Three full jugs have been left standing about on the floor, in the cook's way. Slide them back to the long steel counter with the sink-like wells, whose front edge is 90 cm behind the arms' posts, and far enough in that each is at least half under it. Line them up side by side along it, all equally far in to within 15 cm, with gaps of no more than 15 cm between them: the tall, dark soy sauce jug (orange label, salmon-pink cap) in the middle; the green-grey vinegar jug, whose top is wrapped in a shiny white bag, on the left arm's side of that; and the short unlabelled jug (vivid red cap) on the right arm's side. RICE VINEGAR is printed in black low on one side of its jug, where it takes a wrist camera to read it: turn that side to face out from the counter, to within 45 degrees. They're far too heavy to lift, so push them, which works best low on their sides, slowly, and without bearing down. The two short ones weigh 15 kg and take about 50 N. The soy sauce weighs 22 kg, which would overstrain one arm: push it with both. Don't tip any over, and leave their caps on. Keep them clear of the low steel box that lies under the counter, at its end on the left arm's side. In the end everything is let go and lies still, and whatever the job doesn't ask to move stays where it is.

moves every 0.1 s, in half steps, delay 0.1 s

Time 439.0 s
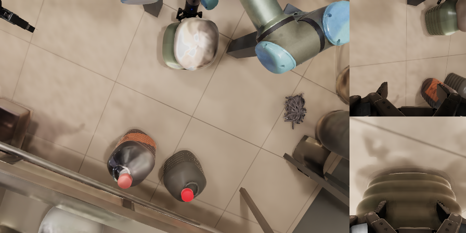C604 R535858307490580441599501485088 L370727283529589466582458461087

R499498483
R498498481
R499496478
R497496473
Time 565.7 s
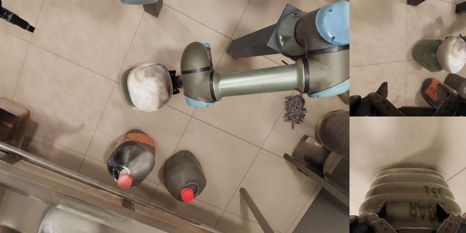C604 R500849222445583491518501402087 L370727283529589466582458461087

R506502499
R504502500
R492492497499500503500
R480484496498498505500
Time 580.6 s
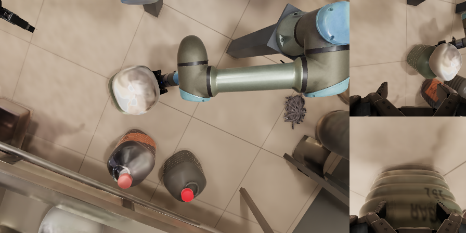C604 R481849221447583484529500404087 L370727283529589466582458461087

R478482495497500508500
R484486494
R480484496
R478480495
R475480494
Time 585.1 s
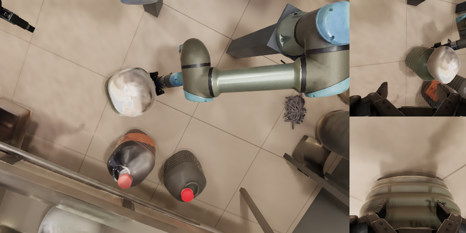C604 R474857218446583484529500404087 L370727283529589466582458461087

R500500500
R505502502
R506502499
R504502500
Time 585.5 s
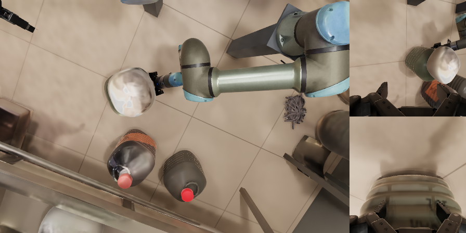C604 R475857218447583484529500404087 L370727283529589466582458461087

R495494498500496504500
R482486495499494507500
R480484494498494505500
R485488496
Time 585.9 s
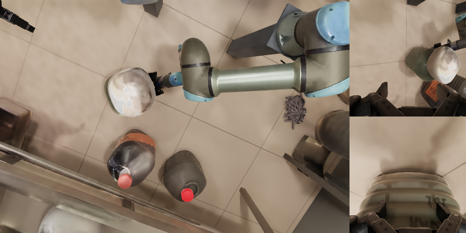C604 R474856218445582483531501405088 L370727283529589466582458461087

R485486496
R480482496
R478482495
R475482494
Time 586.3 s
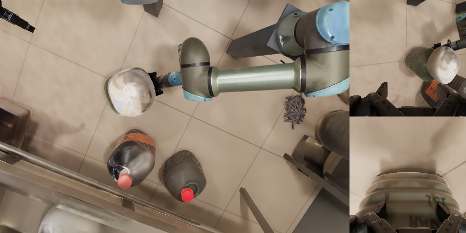C604 R474855217446582482532500405088 L370727283529589466582458461087

R473482493
R467480491
R463478490
R462482489
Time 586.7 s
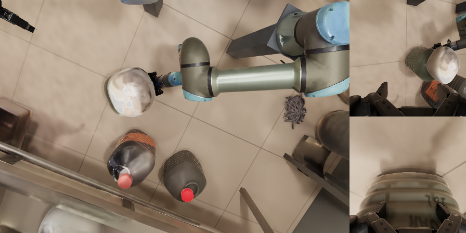C604 R474856218447583482532500405087 L370727283529589466582458461087

R500500500500500500500
R500500500
R505498502
R504498500
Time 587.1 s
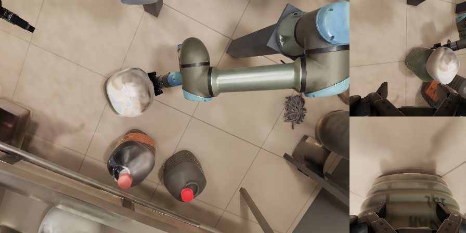C604 R474856218447583483531500405087 L370727283529589466582458461087

R496496500
R486488498498500505500
R476480495499498507500
R476478495498498505500
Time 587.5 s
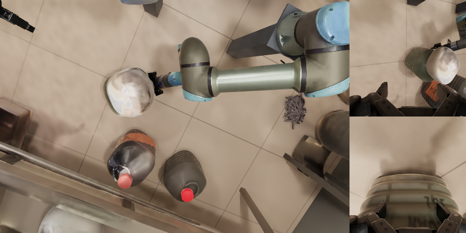C604 R472854217445582482532500405087 L370727283529589466582458461087

R483484497
R483486497
R480484496
R478482495
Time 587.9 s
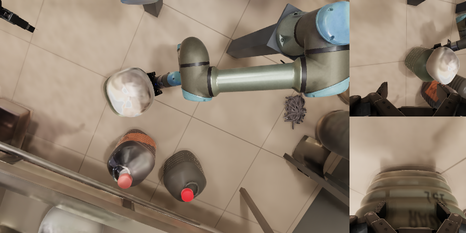C604 R472854217446582482532500405088 L370727283529589466582458461087

R475480494
R465478491
R467482491
R462478489
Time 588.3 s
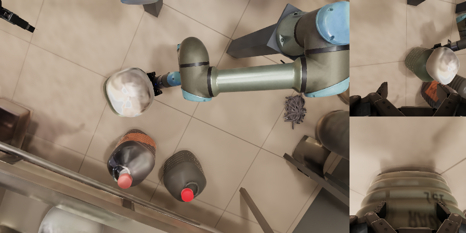C604 R472853218446582482532500405087 L370727283529589466582458461087

R462482489
R500500500500500500500
R500500500
R505500502
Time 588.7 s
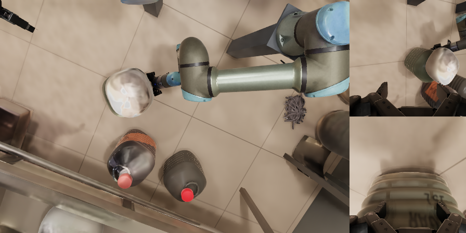C604 R471853217447583482532500405087 L370727283529589466582458461087

R505502502
R505502502
R493494499499498503500
R482484495498496505500
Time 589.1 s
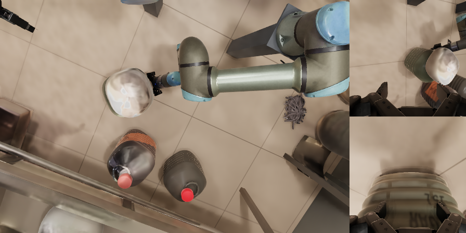C604 R472853218447583482532500405087 L370727283529589466582458461087

R480482496500496504500
R481484497
R484488498
R483484497
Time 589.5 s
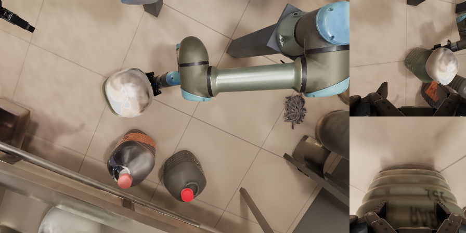C604 R470852217446582481534500406088 L370727283529589466582458461087

R480484496
R471480493
R472484491
R500500500500500500500
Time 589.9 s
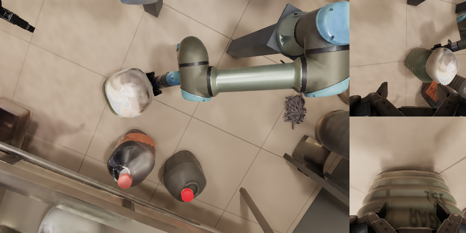C604 R471852217447582481534500406087 L370727283529589466582458461087

R500500500
R503500503
R505504502
R505504502
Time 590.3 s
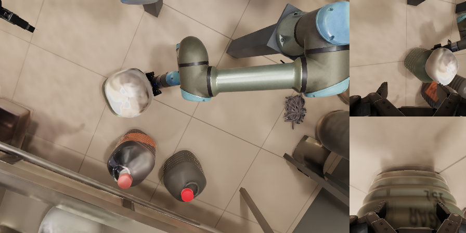C604 R471852218447583481534500406087 L370727283529589466582458461087

R504502500
R493492499499498503500
R482484495
R478482495
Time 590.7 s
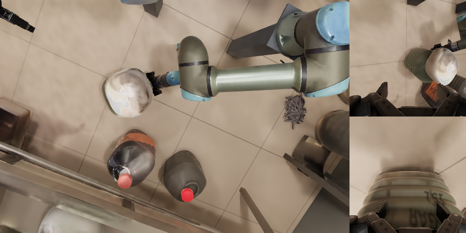C604 R470851218446582480534500406087 L370727283529589466582458461087

R480484496
R486486498
R483484497
R480484494
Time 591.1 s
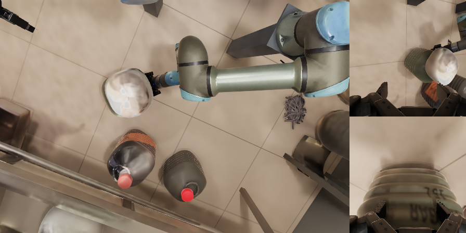C604 R469850217447583481534500406088 L370727283529589466582458461087

R477484493
R475482494
R473480493
R472478491
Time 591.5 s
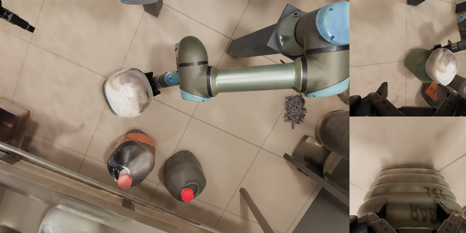C604 R469850217448583481534500406088 L370727283529589466582458461087

R470478492498498505500
R467476491498498505500
R465476491498498505500
R468478492498498505500
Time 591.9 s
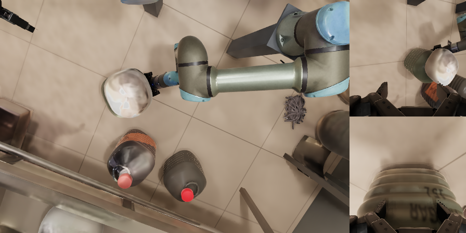C604 R468850217448583481534500406088 L370727283529589466582458461087

R464480492
R500500500500500500500
R500500500
R505502502
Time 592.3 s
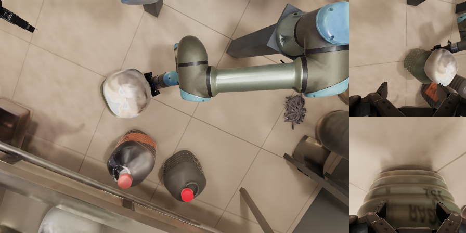C604 R468850217448583480535499406087 L370727283529589466582458461087

R504502500
R504502500
R495492498500498504500
R483484497499496507500
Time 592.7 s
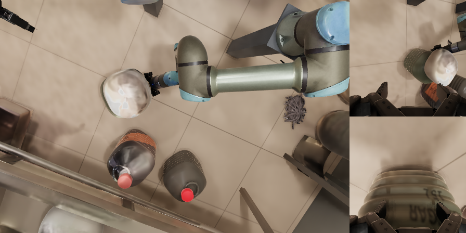C604 R468850217448583480535500406087 L370727283529589466582458461087

R480484496499496507500
R483488497
R486486498
R483484497
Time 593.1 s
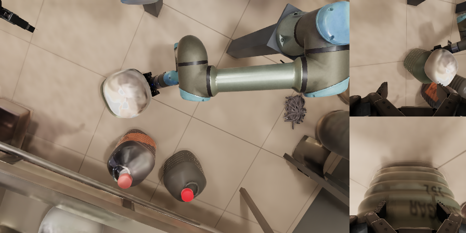C604 R467848217447582479536500407088 L370727283529589466582458461087

R479482496
R475484494
R475482494
R473480493
